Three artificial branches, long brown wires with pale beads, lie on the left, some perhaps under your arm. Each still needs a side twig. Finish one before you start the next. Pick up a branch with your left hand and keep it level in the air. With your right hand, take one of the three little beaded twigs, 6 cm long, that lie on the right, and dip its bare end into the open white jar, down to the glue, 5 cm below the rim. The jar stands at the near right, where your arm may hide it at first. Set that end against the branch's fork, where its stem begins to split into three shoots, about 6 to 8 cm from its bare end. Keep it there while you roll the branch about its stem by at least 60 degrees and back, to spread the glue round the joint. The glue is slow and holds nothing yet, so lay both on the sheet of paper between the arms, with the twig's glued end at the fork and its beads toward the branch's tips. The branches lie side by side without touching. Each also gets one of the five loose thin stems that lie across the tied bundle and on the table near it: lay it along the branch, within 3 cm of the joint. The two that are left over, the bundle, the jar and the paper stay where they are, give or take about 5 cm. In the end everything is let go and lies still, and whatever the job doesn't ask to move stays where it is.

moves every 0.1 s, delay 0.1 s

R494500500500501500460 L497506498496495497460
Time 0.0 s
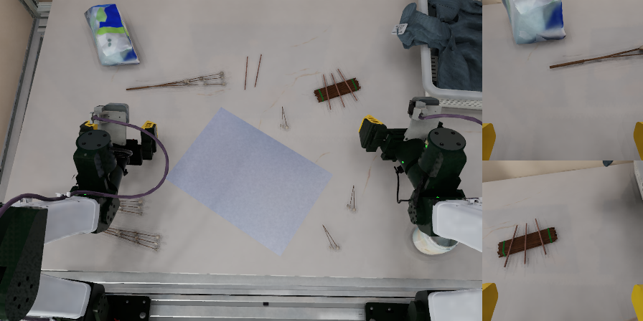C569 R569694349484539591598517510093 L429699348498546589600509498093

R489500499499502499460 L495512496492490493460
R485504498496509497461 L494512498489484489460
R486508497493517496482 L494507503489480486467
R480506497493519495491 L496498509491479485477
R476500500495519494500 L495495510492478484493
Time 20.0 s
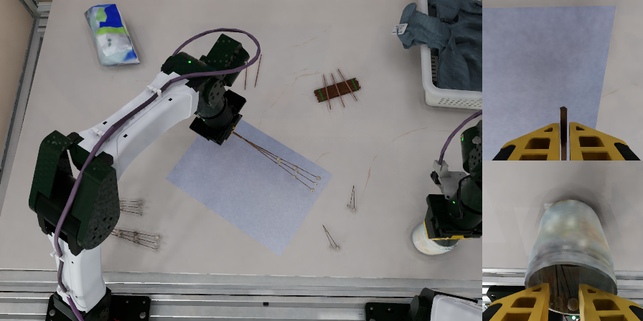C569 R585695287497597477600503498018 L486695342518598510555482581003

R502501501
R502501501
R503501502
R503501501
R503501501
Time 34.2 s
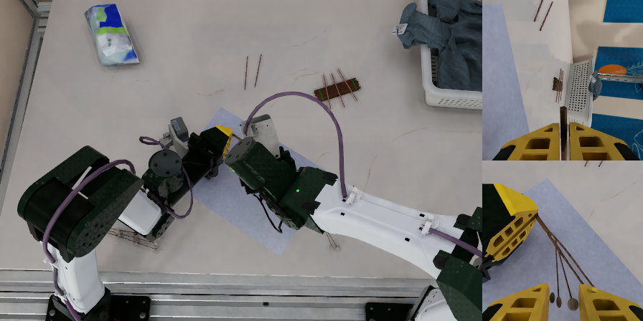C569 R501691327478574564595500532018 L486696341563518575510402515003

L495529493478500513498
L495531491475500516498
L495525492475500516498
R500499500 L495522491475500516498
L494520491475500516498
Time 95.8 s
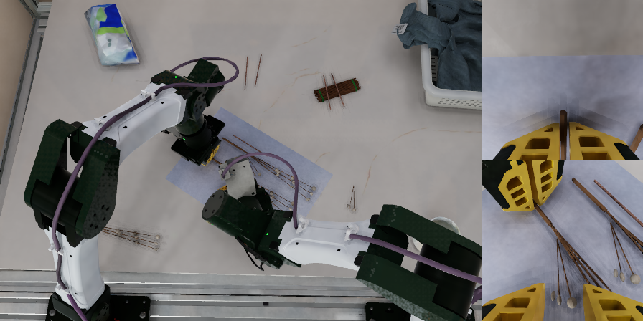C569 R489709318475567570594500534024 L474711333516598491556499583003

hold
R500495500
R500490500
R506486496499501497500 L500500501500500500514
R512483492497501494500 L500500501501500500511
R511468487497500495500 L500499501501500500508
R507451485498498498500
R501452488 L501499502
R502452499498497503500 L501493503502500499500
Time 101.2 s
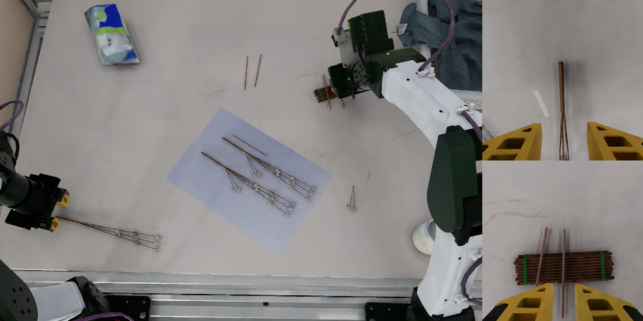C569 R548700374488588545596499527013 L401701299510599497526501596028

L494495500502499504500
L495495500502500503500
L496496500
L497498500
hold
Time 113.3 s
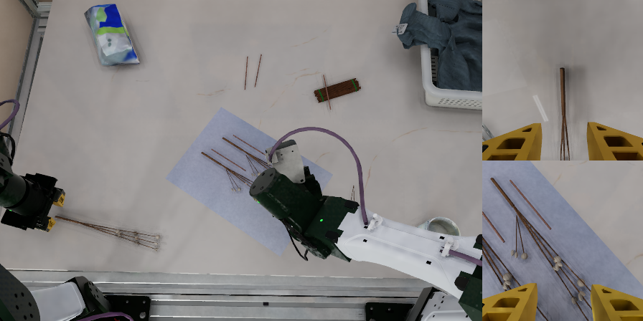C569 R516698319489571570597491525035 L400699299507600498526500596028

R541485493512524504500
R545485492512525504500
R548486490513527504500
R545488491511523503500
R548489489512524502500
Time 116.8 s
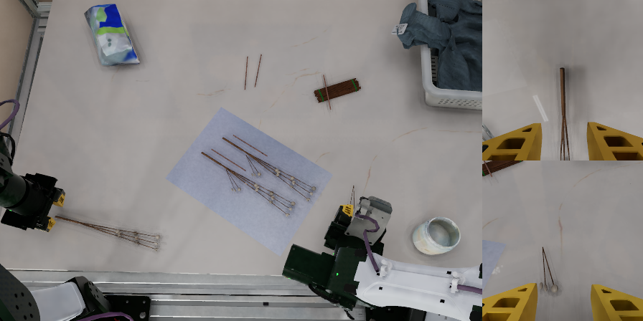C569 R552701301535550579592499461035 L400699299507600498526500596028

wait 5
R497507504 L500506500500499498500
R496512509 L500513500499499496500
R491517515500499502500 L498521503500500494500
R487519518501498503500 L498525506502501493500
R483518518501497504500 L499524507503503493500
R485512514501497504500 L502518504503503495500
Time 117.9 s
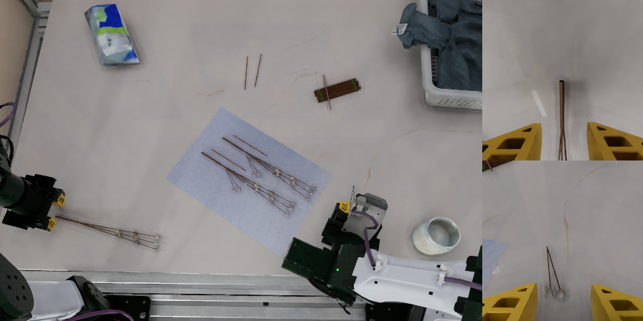C569 R551705304533550580592500462035 L398704300512599497524500597028

R491511510500499503500 L503516501502502496500
R497511506499500501500 L504516497500502496500
R501512504 L504515496499501496500
R501512503 L504515495499501497500
R501512503499502500500 L504514495499501497500
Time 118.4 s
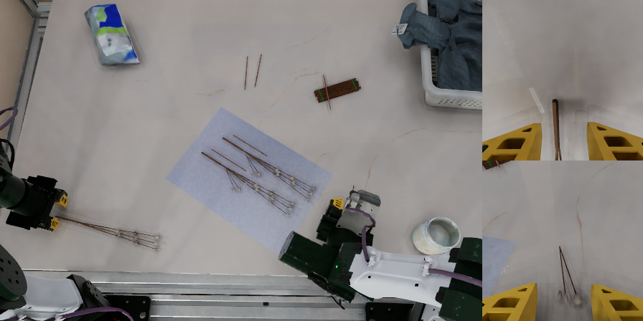C569 R549708306531549581593502463035 L398709301515599498524498597028

R500511503 L504512495
R500510503 L505512495499501498500
R500509504 L506511494499502498500
R501510503499502501500 L507510494498502497500
R503511502 L507508494498502497500
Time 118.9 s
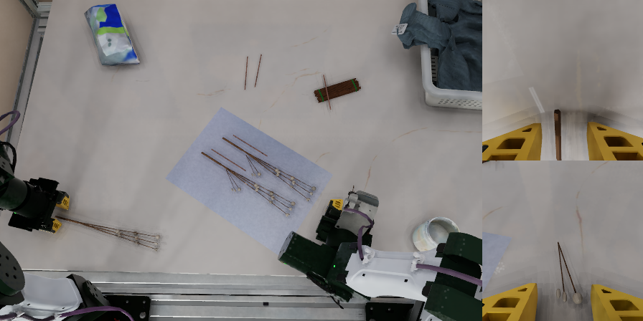C569 R549710307532549581593500463035 L398711300516599497524499597028

R503509501 L506507494498502498500
R502507502 L506505495
R501506502 L506505495
R501505502 L506505495
R501506502 L505504496
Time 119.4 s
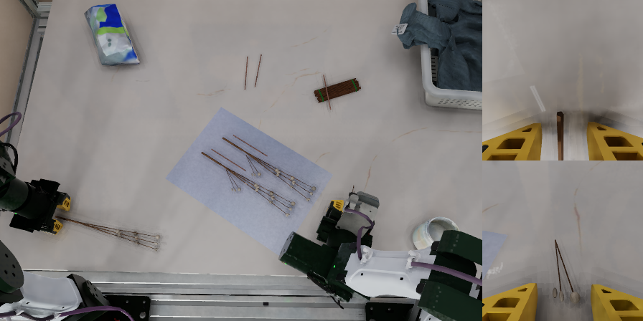C569 R550711306532549581593500463035 L398712300517598496524500597028

R501506502 L503503497
R501505501 L503503497
R500503500 L503503497
R499502500 L503503497
R499502500 L503503497
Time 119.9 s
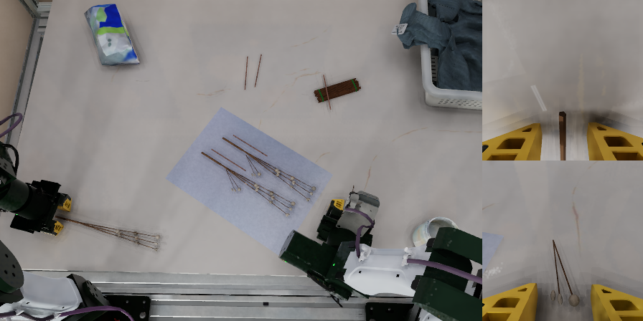C569 R550712307533550580592500462035 L398712299517598496525500597028

R499502500 L503503497
R499502500 L503503497
R499502499 L503503497
R500502499 L503503497
R500502499 L503503497
R499502500 L503503497
R499502499 L503503497
R499502499 L503503497
R499502499 L503503497
L503503497
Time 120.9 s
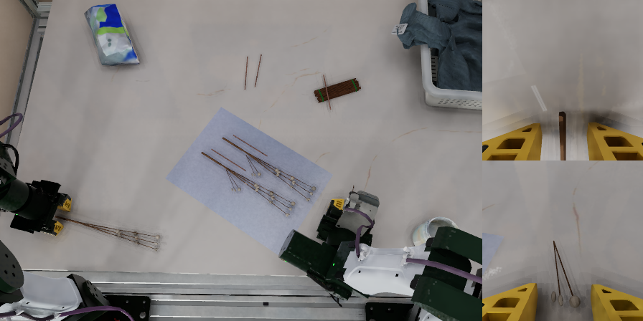C569 R550712307533549580592500462035 L398712299517598496525500597028

R499502499498500500464 L502503497500500499472
R499502499498500500464 L503503497500500499472
R499501499498500500483 L502501497499500499490
R499501499499500500482 L502500497
R499501499499500500482 L501500497
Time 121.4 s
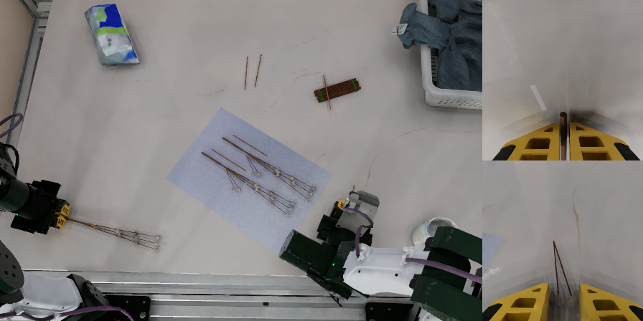C569 R550712307534549580592499462018 L398712299518598496525499597003

L502500497
R499494499 L502495497
R499488499 L502489497
R508476495495499494490 L507475490496498497498
R516465490491498488490 L513461484493498495498
R518450488488496488490 L516449493495497497498
R518441489486494489490 L518443506499497500498
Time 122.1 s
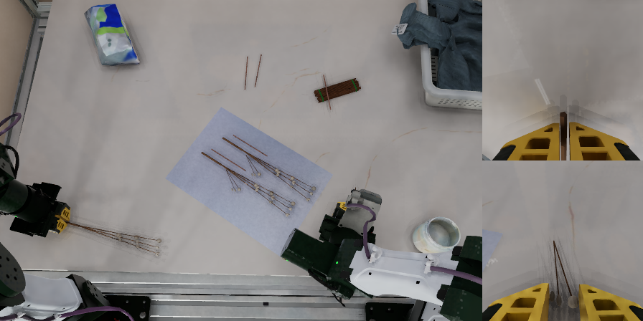C569 R551706305533557575593495463018 L400706297520598492525503597003

R519448488483491493490 L526453516501498501498
R522460486480489494490 L533464520502499501498
R521477487483490493490 L528476515
R520480487483489495490 L529482516502497500498
R519477487483488498490 L530484519503498501498
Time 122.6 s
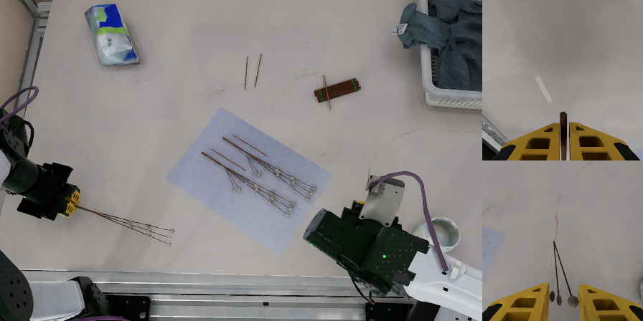C569 R555694301526572564595491471018 L410698303519598492530502595003

R515475491487490500490 L527485519503498502498
R515472490486488502490 L530485522504499501498
R517474488484487502490 L530486524504499501498
R516476490487488501490 L526487522504499501498
R516475489487487502490 L530490524504500501498
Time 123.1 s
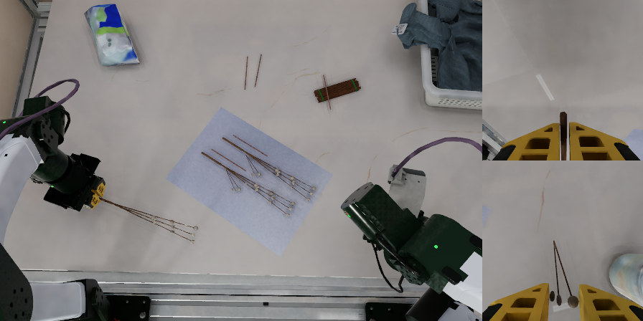C569 R562687297517586547597492479018 L423696307517598491537502593003

R518476488485485503490 L532492526503500500498
R517479490488488502490 L527492524503500500498
R517479490488486503490 L530491526504500500498
R516482488487485502490 L533491526504500500498
R517483492490488501490 L529491524504500500498
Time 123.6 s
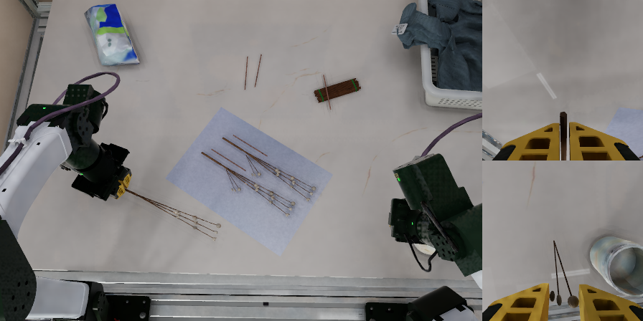C569 R569681292506596528599497487018 L436696312516598490544502590003

R517486491490487501490 L532492524503501500498
R520490489487487501490 L534492525503501500498
R519490491490489500490 L528491523
R519490492490489500490 L531491522503501500498
R519491492490489499490 L528491520503500500498
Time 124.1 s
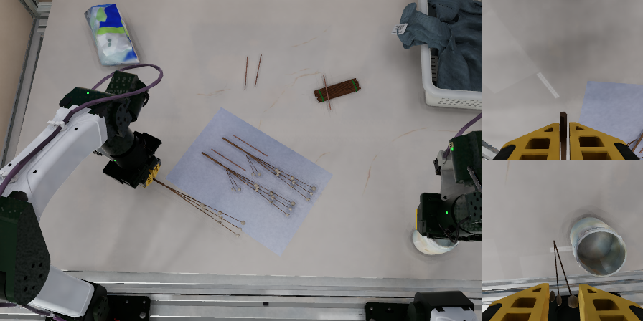C569 R576679289500600510600500493018 L448696317515598489550502586003

R521490492490491499490 L529492520502501500498
R520493494491491498490 L527492517502501500498
R517495494493492498490 L522492516502500500498
R515496494494493498490 L517492514502499500498
R513496495495494498490 L515492512502499500498
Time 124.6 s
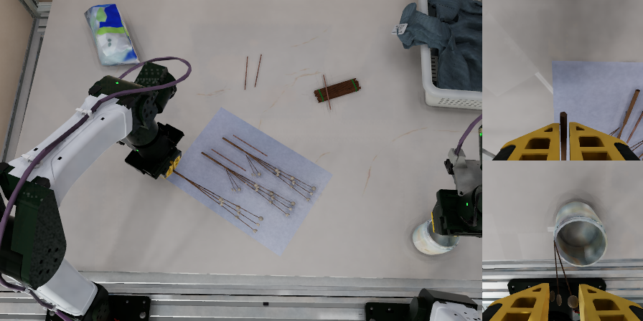C569 R583680288498600495600502496018 L458696322515598490555501584003

R511495496497495498490 L512492510
R510495497498496497490 L511492510501499500498
R510495497499498497490 L511492510501499500498
R510495498498499497490 L511492510501500500498
R511496499498500497490 L511493508
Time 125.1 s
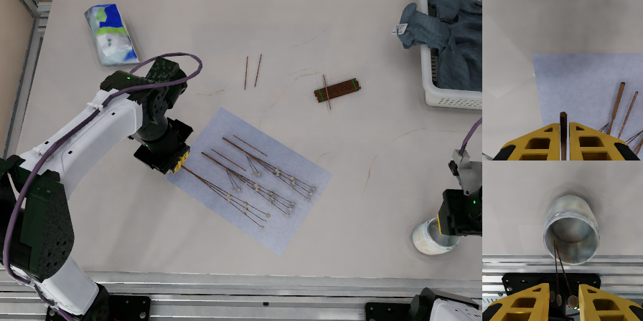C569 R585681287496599491600503496018 L461696324515598490556500583003

R509495499499499496490 L509492507
R507494498500498496490 L506492505
R506493498501497496490 L504492504
R506493498501497496490 L504492503
R506493498501497496490 L503492503
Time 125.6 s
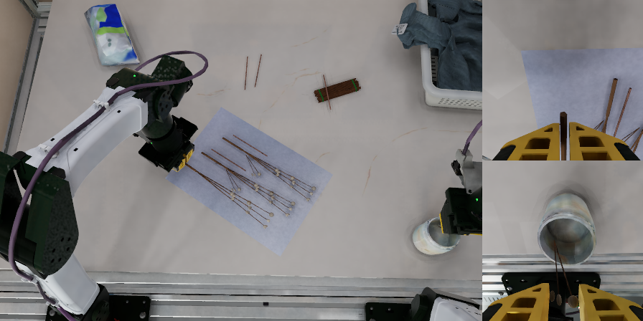C569 R586681287495599488600504494018 L463697325515598490557500582003

R506493498501497496490 L503492503
R506493498501498496490 L503494502
R505495497501498497490 L501497499
R504496497500499497490 L500500498
R503498497
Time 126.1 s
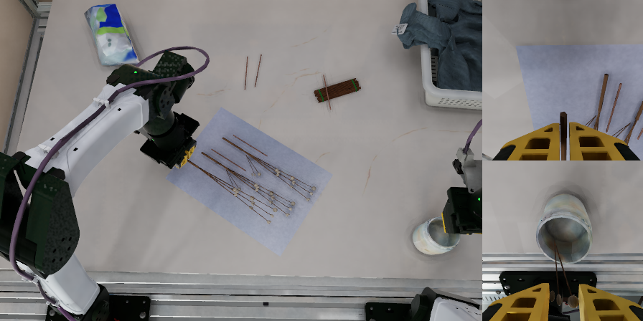C569 R587680287497599489600503496018 L464695326515598491556499583003

R502499499
hold
hold
hold
hold
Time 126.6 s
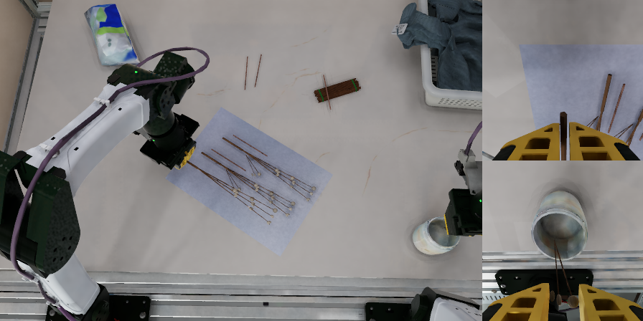C569 R588680287499599489600501497018 L464695326515598490556500583003

R500508505501501500490
R501516510501502499490
R500526510499501499490
R499532509496501499490
R499534507495502500490
R498529507496502500490
R498525504496502500490
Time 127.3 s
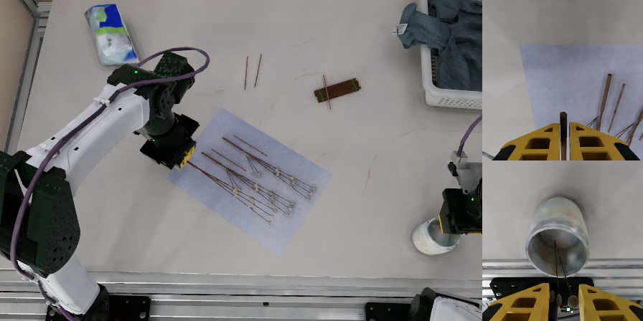C569 R588686288499599486600501497018 L464695326515598490556500583003

R497522502496502500490
R497521500495501500490
R496520499495501500490
R496519497495501500490
R496518495494501500490
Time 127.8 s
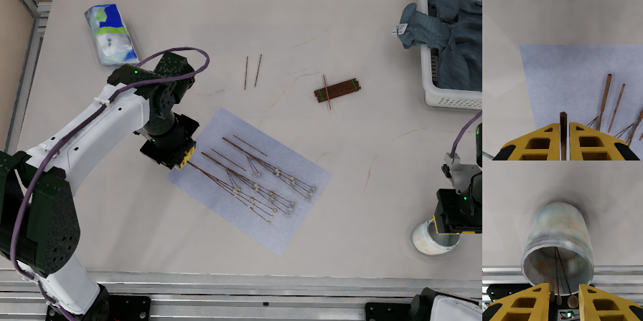C569 R588690289499598482600501497018 L464695326515598490556500583003

R496516495495501500490
R497514496495502500490
R497512497496502500490
R497511498497502500490
R497511498497502500490
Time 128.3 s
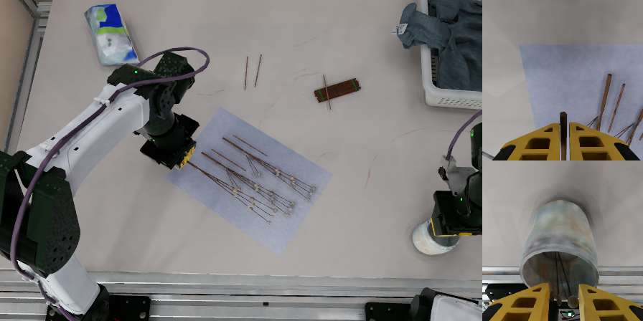C569 R587692288498598480600501497018 L464695326515598490556500583003

R497511498497502500490
R498509498
R499505499
R499502500
hold
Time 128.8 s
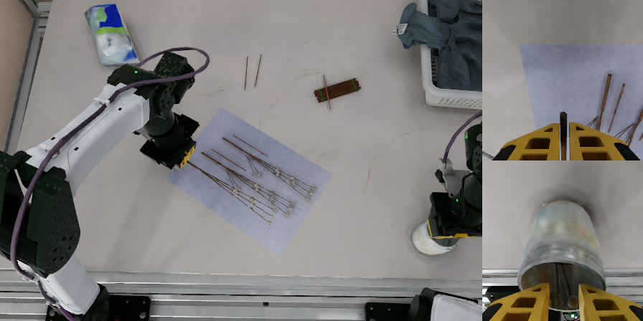C569 R587695287498597477600501496018 L464695326515598490556500583003

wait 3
R500501499
R500502499
R500503499
R500503499
R500503499
R500503499
R500503499
R500503499
R500503499
R500503499
R500503499
R500503499
R500503499
R500503499
R500503499
R500502500
R500502500
R499495496501499501490
R498488493502498502490
R498478491506498502490
R497468490509498503490
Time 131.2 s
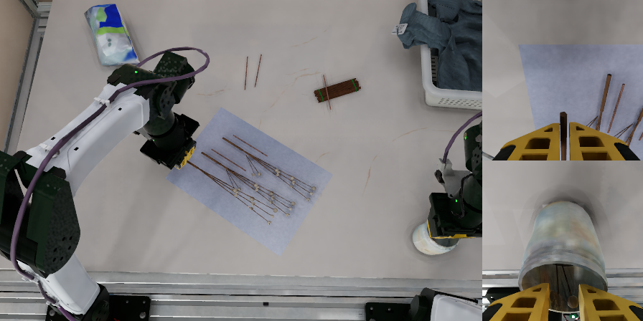C569 R587694287498598478600501496018 L464695326515598490556500583003

R498453491515500502490
R499442494520504502490
R486443504524506502490
R472451509525507502490
R458469510519505503490
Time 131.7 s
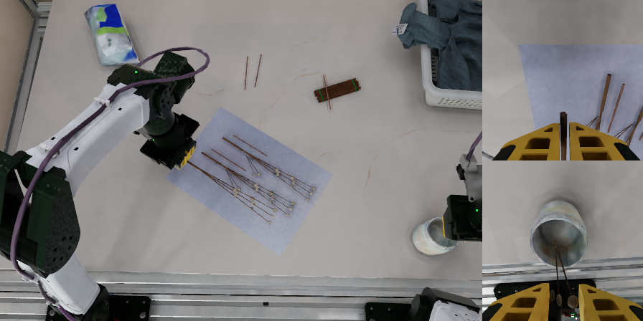C569 R586680287502600501600498493018 L464695326515598490556500583003

R453480512516505504490
R466485512512506504490
R468487514513507504490
R466487516515506504490
R468487516515504503490
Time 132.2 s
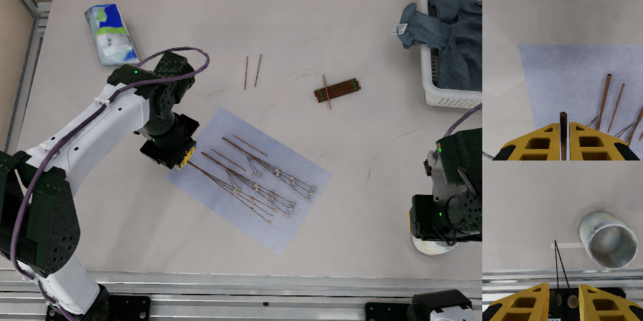C569 R570677289500599512600501497018 L464695326515598490556500583003

R467487517515504504490
R465488518515504504490
R461489518515502504490
R459489518514502505490
R458488519514502505490
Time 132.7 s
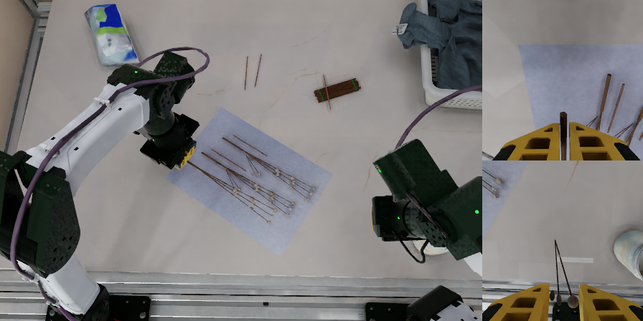C569 R555676292498597522600502503018 L464695326515598490556500583003

R455487519515501506490
R465485519514502506490
R463482520514502507490
R459481520515501507490
R449480519515498507490
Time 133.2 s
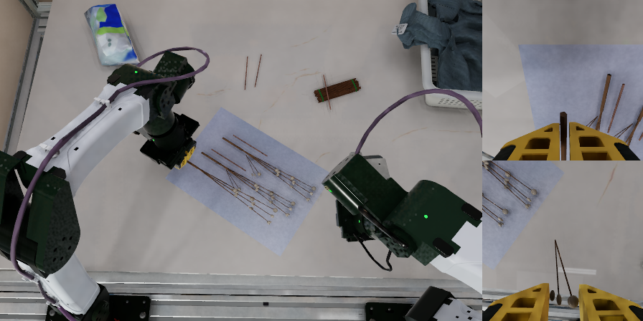C569 R541679294497595530600500509018 L464695326515598490556500583003

R460479518513499508490
R460478519513500509490
R457477518514499509490
R448479517514497508490
R444479517514497508490
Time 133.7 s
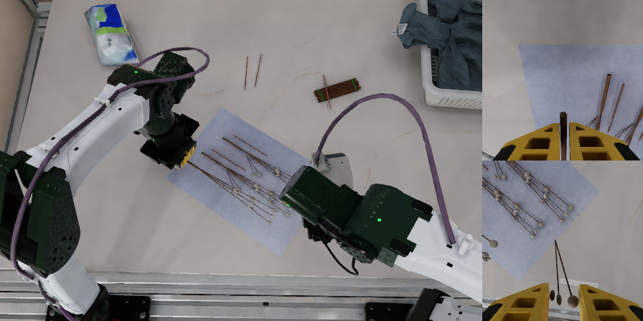C569 R526679296494593537599499516018 L464695326515598490556500583003

R444478519515498509490
R444477518515498509490
R444476519515498510490
R443476519515498510490
R443475519515498510490
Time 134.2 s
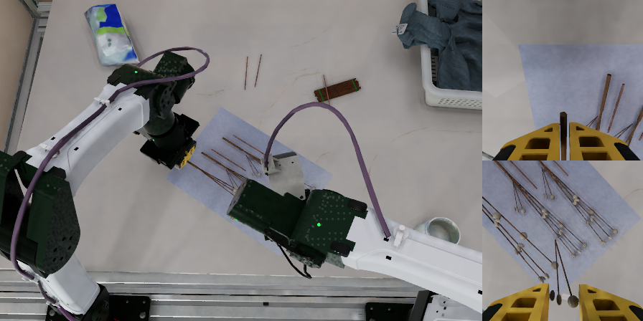C569 R508680300491589545597498523018 L464695326515598490556500583003

R455475517513499510490
R455477517514499511490
R453478518516499512490
R444480519517498513490
R450479518516499513490
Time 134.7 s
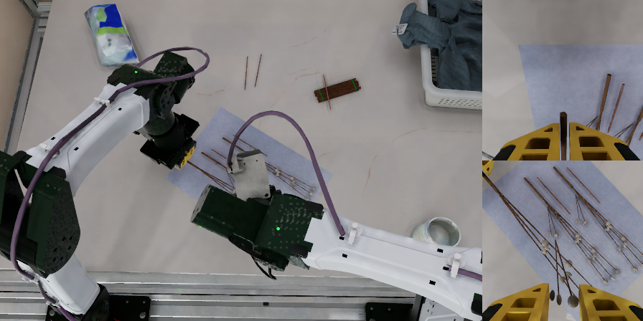C569 R494681303486583554596499527018 L464695326515598490556500583003

R455483518516499513490
R460485517517499512490
R462489515517499511490
R469492513514499509490
R481496509511499506490
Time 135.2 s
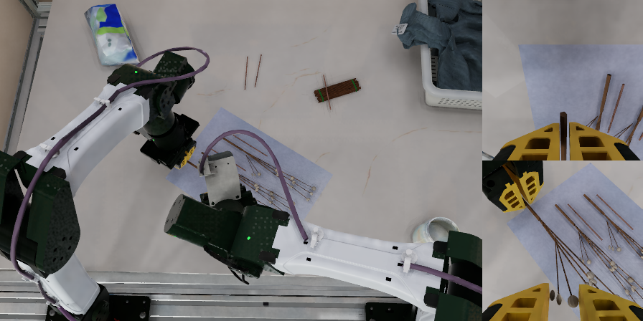C569 R482683306478574564596503529018 L464695326515598490556500583003

R489496508508499504490
R492496506507499502490
R492496505506499501490
R492497504505499501490
R493498503505499501490
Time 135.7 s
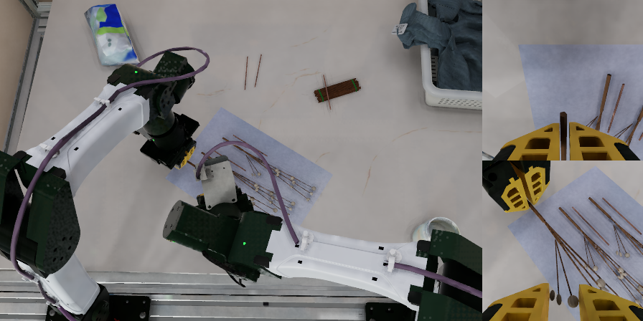C569 R482686307478572566596502530018 L464695326515598490556500583003

R494498503504499500490
R494497503504499501490
R493494504505499501490
R493492504505499502490
R492491505505499502490
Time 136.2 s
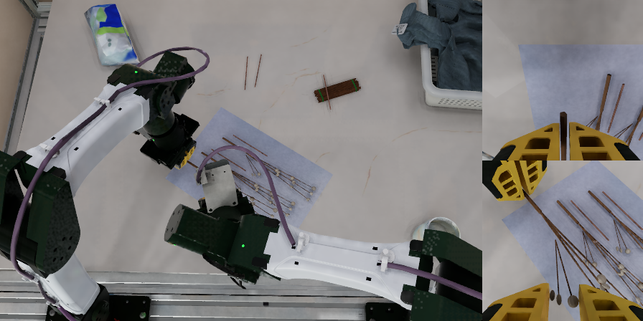C569 R483689306480573565595500530018 L464695326515598490556500583003

R492490505505500502490
R492490505505500502490
R492490505504500502490
R492489505504500503490
R493489504503500503490
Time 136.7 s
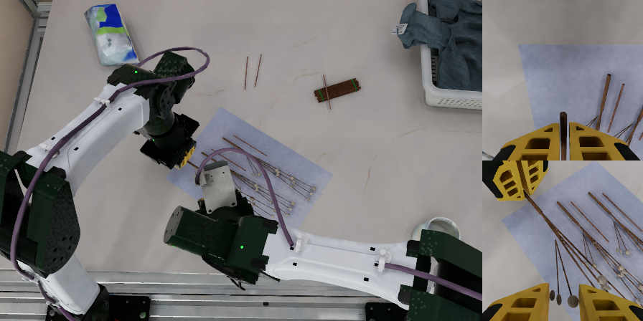C569 R482689306480572567595499530018 L464695326515598490556500583003

R493490503502500503490
R494492502
R495494501
R498498500
hold
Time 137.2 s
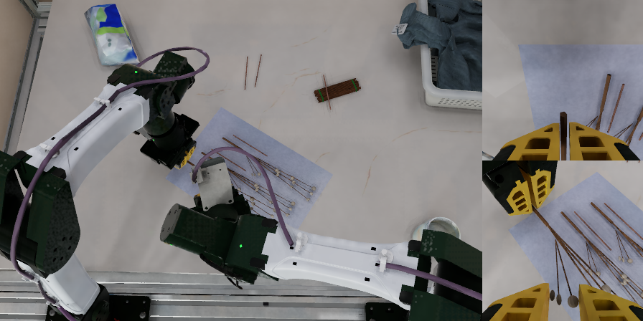C569 R481686307478569569595500530018 L464695326515598490556500583003

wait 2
R499503504499499500490
R497506507499498499490
R496508508499497500490
R495509508498497501490
R497509507498498501490
R501510506497499501490
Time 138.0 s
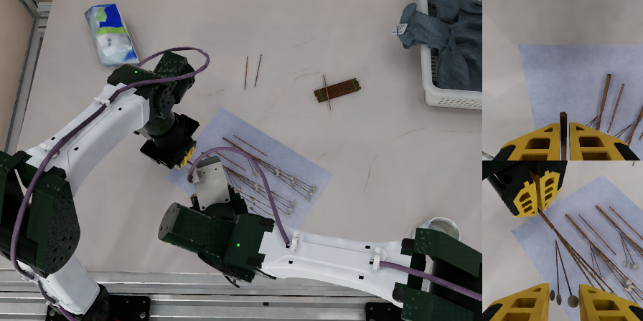C569 R479687309477569569595499533018 L464695326515598490556500583003

R503511503497499500490
R504511502496500499490
R505511501496500499490
R506511501496500498490
R506511501496500499490 L500500500501501499498
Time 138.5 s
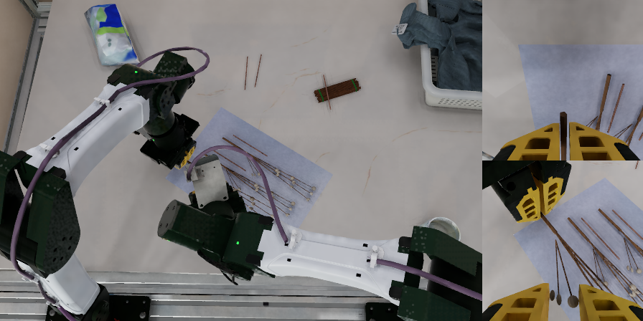C569 R478687309476568569594500533018 L464695326515598490556500583003

R506510501496500499490 L500500500502501499498
R506510501497500499490 L503499506508501496498
R505509500 L505498511513501493498
R503506499 L505496511517501490498
L506491512520502488498
